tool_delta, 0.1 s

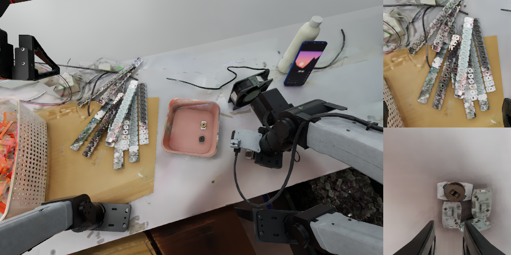R 197 519 127, 1 100 -1, 25 1 97, 25. L -314 245 228, 2 89 46, 100 0 -6, 98. Camera 554, -2 92 39, 100 2 0

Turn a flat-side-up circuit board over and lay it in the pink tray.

R503502508500500501499
